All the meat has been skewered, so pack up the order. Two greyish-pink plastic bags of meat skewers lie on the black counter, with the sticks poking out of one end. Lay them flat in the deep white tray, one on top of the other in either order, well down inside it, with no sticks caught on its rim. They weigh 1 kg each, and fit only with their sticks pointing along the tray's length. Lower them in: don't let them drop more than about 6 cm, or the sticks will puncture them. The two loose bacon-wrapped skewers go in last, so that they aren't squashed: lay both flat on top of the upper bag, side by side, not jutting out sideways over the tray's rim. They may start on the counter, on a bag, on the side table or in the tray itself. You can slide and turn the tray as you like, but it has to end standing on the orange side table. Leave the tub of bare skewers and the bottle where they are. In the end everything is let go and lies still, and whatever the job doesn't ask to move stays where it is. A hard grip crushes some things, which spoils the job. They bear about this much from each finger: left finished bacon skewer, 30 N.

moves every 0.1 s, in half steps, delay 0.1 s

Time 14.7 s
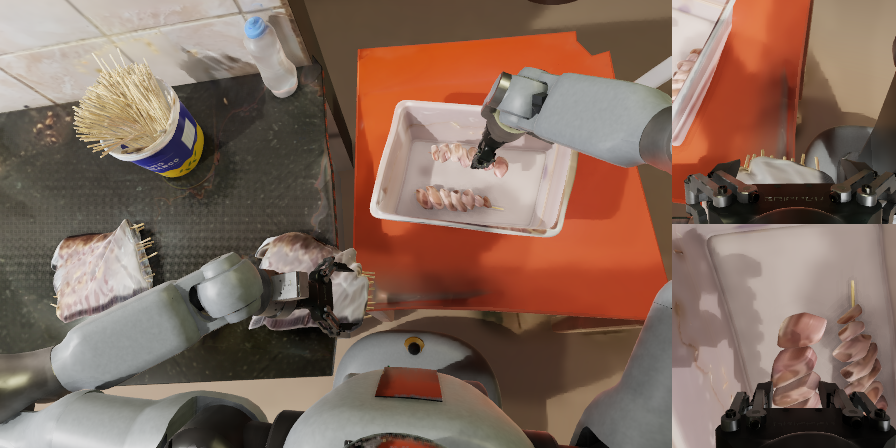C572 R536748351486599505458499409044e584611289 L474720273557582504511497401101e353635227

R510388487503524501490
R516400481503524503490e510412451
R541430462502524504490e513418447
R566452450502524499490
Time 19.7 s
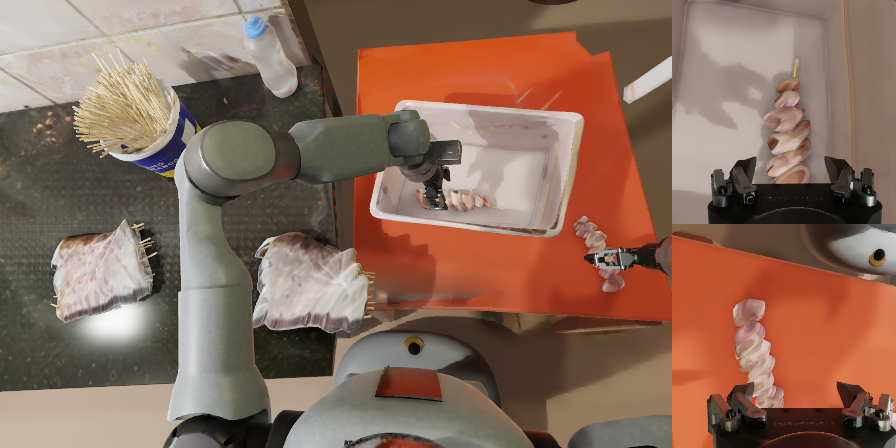C572 R593747294476595518403478489082e627598231 L525758334535594494490497401071e436627305

R431444468497526540500 L516536502
R433446469499526539500 L512530502
R433446467499526539500 L504518500
R434446466497526540500 L502512499
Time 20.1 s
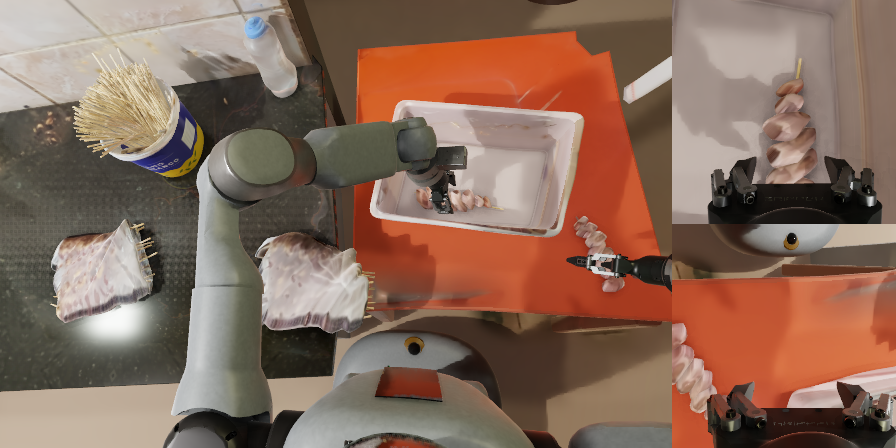C572 R578735289452584525414449507082e626593220 L528765334535593493490496401071e440634305

R433446467497526540500 L500504500501500502493
R433448467497526540500 L500502500501500502493
R428452466499522539500 L499502498500500500486
R427456469497520536500 L497502499500500500486
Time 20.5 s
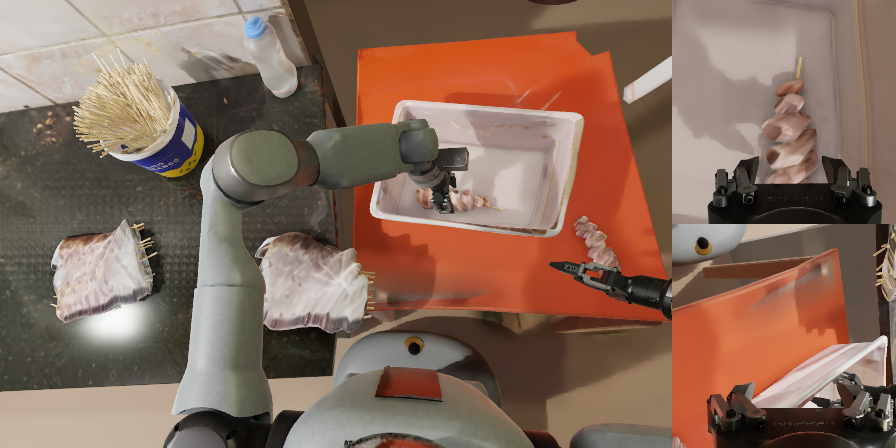C572 R561721283433565536439424523082e625590214 L528766334535594494490497401062e441635305

R419472477497510529500 L497500499500500500486
R409486483499500524500 L497500499500500500486
R400500493501490519500 L498496501500500500486
R397508496503484512500e538584508 L500490500500500500486
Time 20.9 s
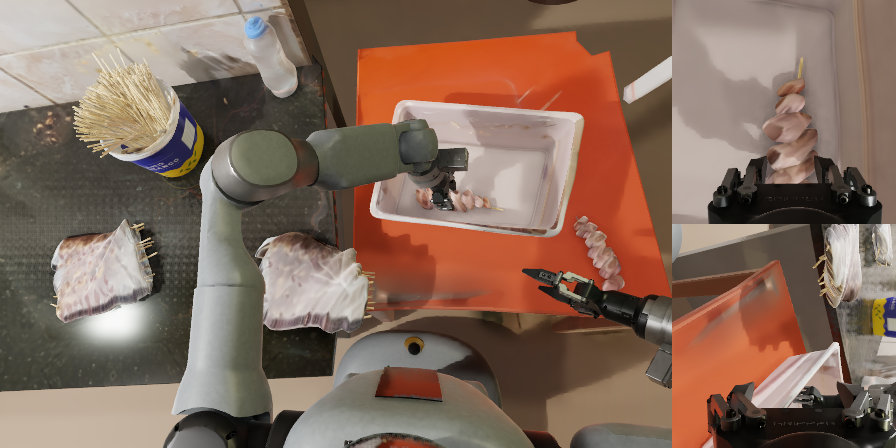C572 R546717280424554537452416525082e628595212 L528766334535593494490497401047e441634305

R394508500505482511500e540602503 L498470501500500500486
R393510498503482512500 L501452502500500500486
R393508502503482514500 L502424504499500498486
R395506506505484513500 L500408500499500498493
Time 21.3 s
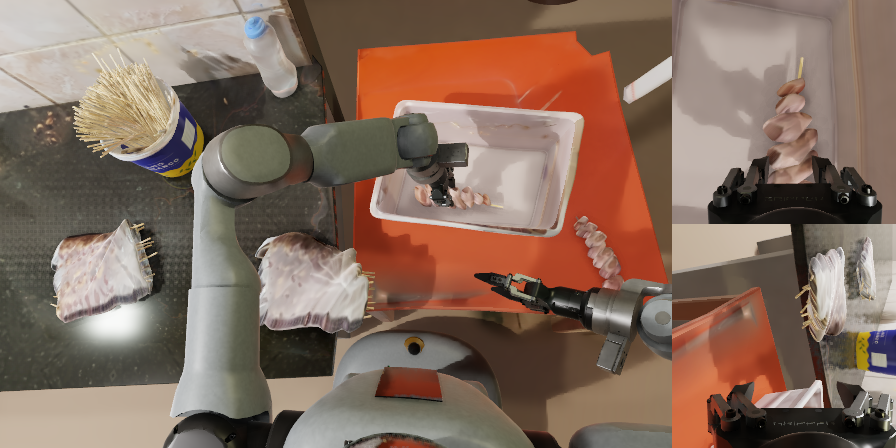C572 R525719279417548527456412518082e635619210 L527759335534594493490497401043e439629305

R399506511505486513500 L496394502500500500493
R397504512505486513500 L497388497500500500493e465436488
R406502514505488513500 L498394501e466442486
R413504509505488511500 L498404501
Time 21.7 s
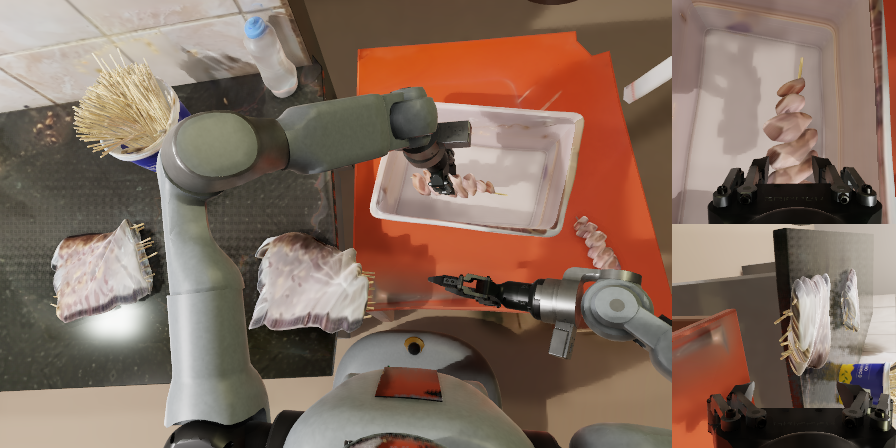C572 R501721279410539517462408509082e631663200 L526735335534594494491497400043e433615303

R440508507503490507500 L499430498
R458506504502494506500 L500452500
R484508502e496512517 L498480496
R495504498e503496514 L502492499
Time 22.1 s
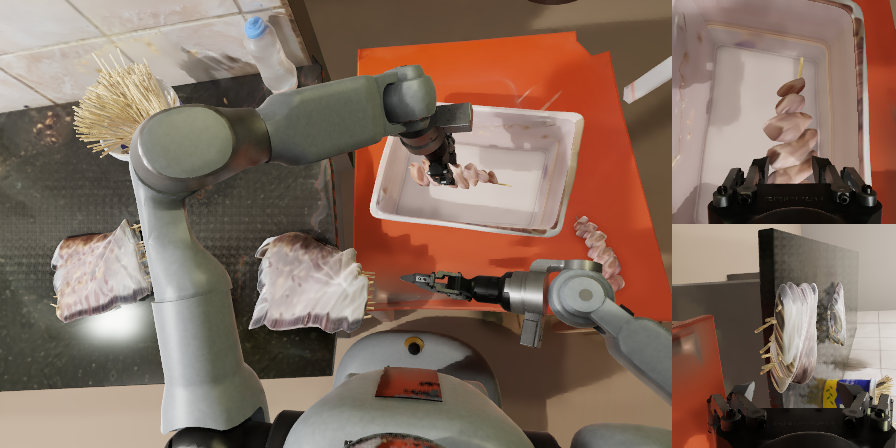C572 R492721279408536514465407506082e625678201 L525725335534594494490497401043e430609301

R502506499
R500504500
R500504500
hold
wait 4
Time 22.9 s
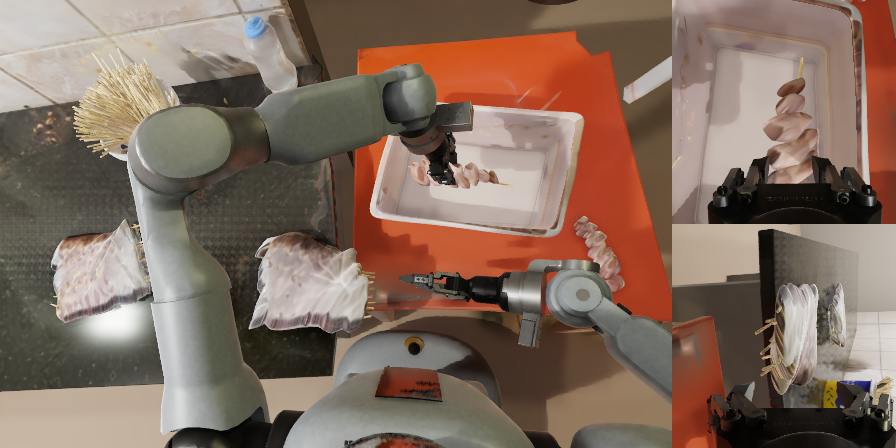C572 R492722279408536513465407506082e625678203 L525725335535594494490497401043e429608301

R493508499500498504500 L486498502500498500490
R486516497500498511500 L469498504
R471534497503498523500 L436498507500492500490
R458548493502498532500e468550511 L412500507500488500490
R449560492499498535500e460558523 L393500509500488500490e432466469
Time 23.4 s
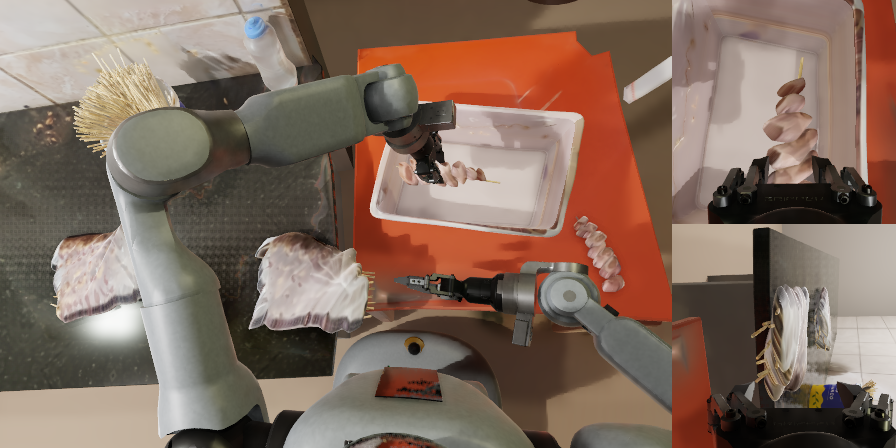C572 R487725279404523512477403502082e621685202 L516724337535593495495497400043e422607299

R448564495503496533500 L388498506503488501490e434460464
R442552500502496527500 L383498509503486501490
R439542503499498520500 L384500506500486500490
R432518508500500511500e463536543 L382500507501486502490
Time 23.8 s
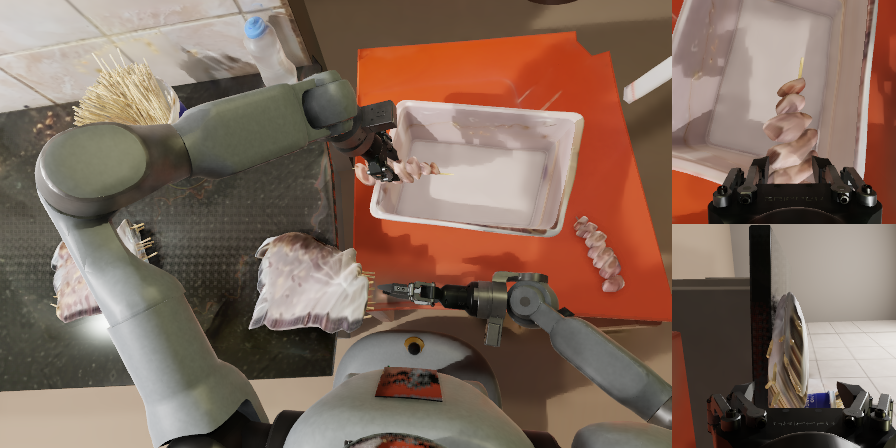C572 R474735278400499509501400500082e609698207 L490724340536593500506498400043e404602290

R430510509e473524545 L383500509501486502490
R435500505 L383504509500482500490e436488453
R438498506 L379506510500480500490e439492451
R455498505 L377508511500478500490
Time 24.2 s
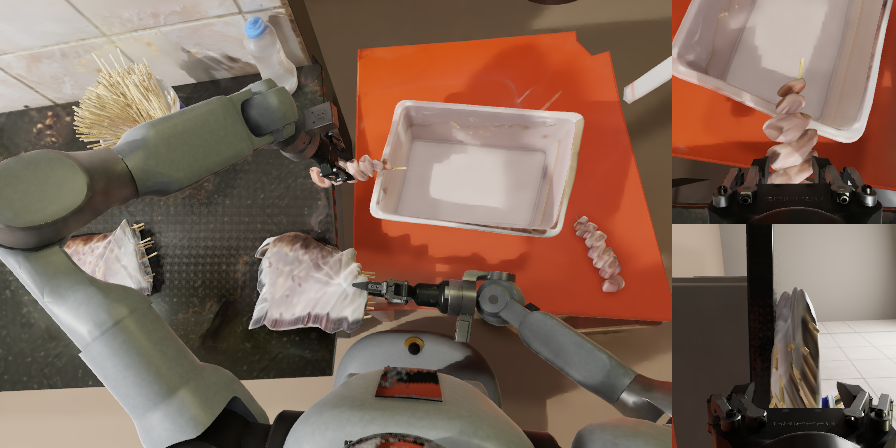C572 R462736279400499510501400500082e603704213 L468724342535593504517498402043e391601282

R472496505e493504526 L375510512500478500490
R488500503500500500460e506494526 L375510512500478500490
R497502499499498498460 L375510516501476502490
R502502499499500498460 L389522515501480502490
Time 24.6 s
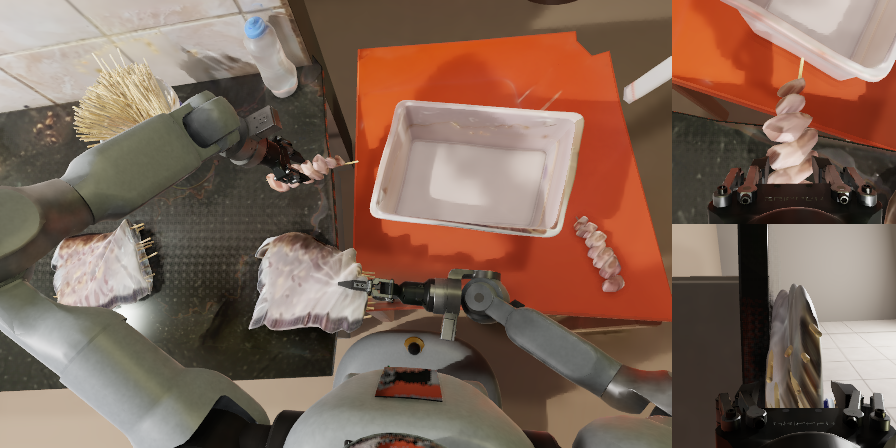C572 R456736280400498509502400500052e601706217 L438726345534594511535498406043e378603271

R502500499500500500460 L406532512500484500490
R502498499501500502460e510492513 L434548507500490500490
R502498499501500502460e511490517 L453558506
R502498499500500500460 L475554502
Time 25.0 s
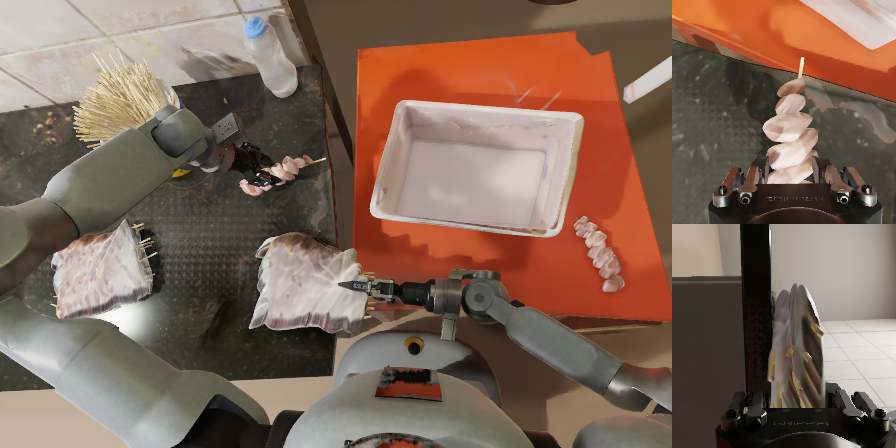C572 R457736280400498510502400500047e601705218 L425733347533593513542498409043e374607268

L484544502
L494528500
L499516503
Re509492516 L502506504502500499523
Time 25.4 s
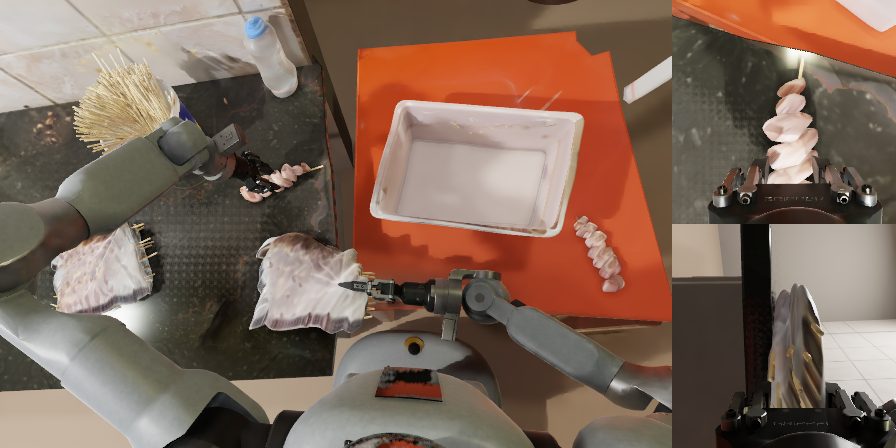C572 R457736280400499509501400500047e602705219 L422741346533594513543498410043e374611270

Re509492518 L501502502500500500523
L500500500500500500517
L498502501501500502505
hold
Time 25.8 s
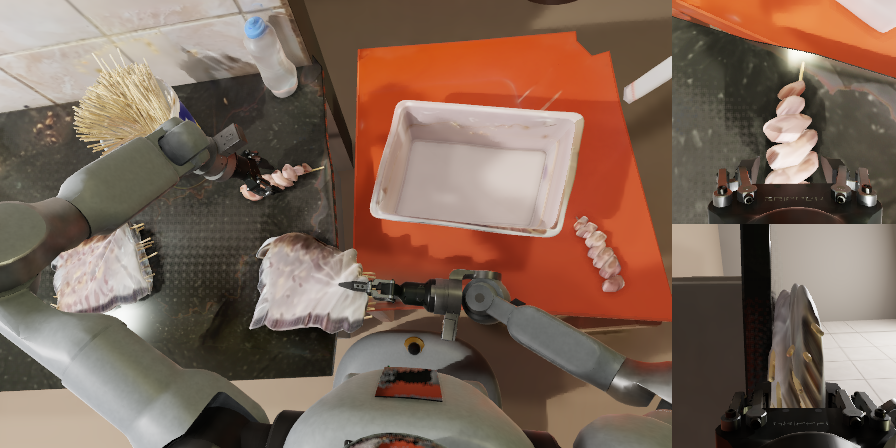C572 R457736280400499510501400500047e603704221 L422741347533593514543498410064e374611270

hold
hold
hold
hold
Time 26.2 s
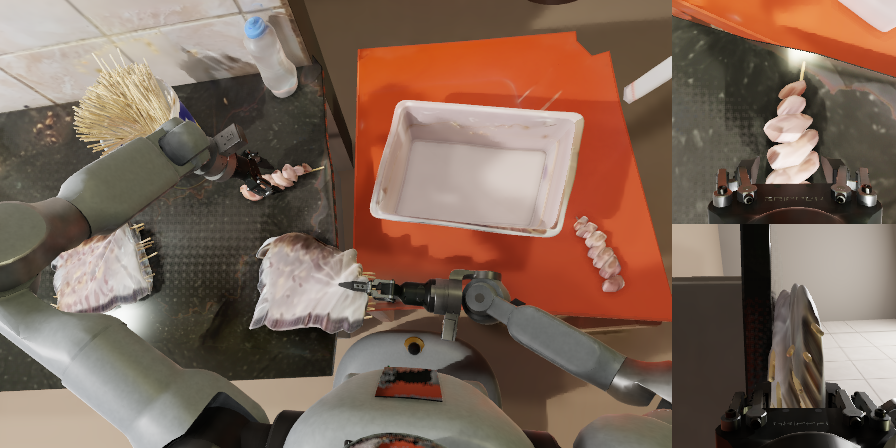C572 R457736280400499510501400500047e603704221 L422741347533593514543498410064e374611270

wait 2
R500490500 L500490500
R500480500 L500478500
R502452504 L499454498
R503428507 L496436495
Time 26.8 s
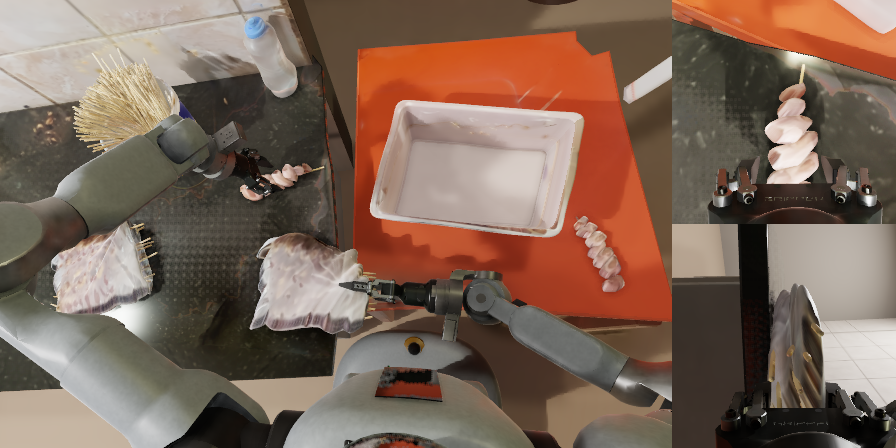C572 R457735280400500510500400501047e605702221 L422738347532594514542499409064e374609268

R513398516 L477428481499500498538
R519376525505500507490 L460430466499500498538
R538388541504500505490 L434448443500498500527
R554408549503502503490 L421462428501500497510
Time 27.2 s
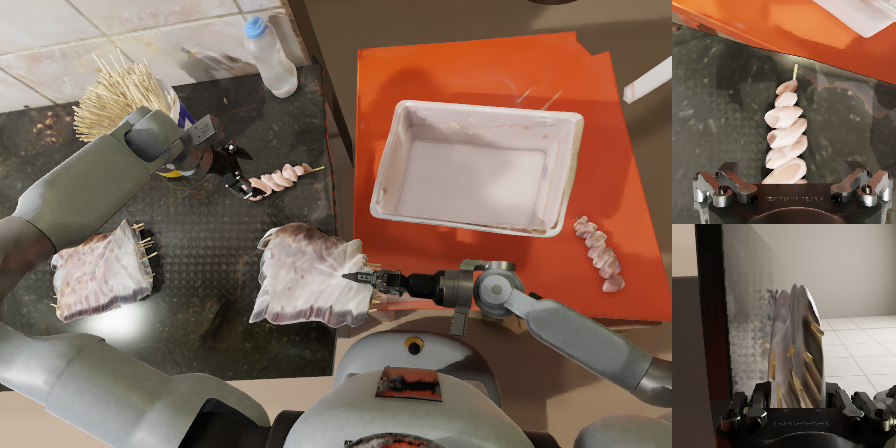C572 R463719284401502510498400503047e612696221 L413723340531594514542499409100e366606253

R575442562504504500490 L410474422
R584460569504506498490 L405478426
R590472574503508497490 L398484440500500500500
R594478578502508495490e539442512 L392492451e489504435
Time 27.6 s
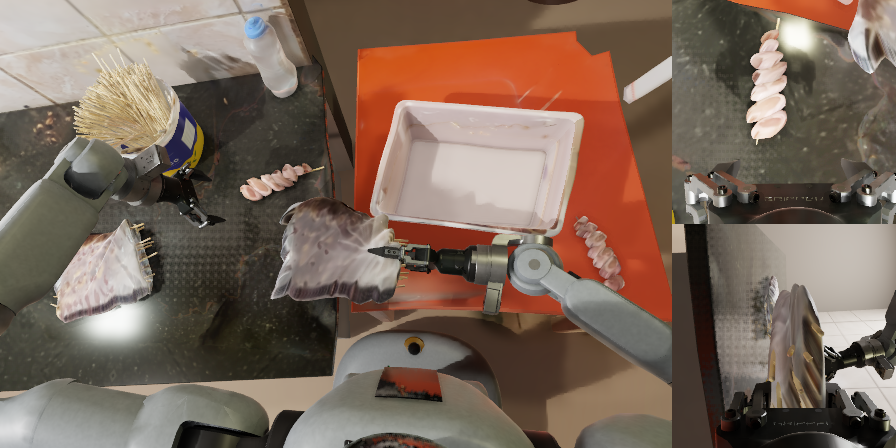C572 R478714295401506513495400502047e619687223 L395719326532594513542498409101e358610234

R594476578503508497490e535444516 L375496462e499484460
R594476578503508497490 L370502466499498503500
R593480575500508496490 L364502467
R594478578503508497490 L364500467499500503500
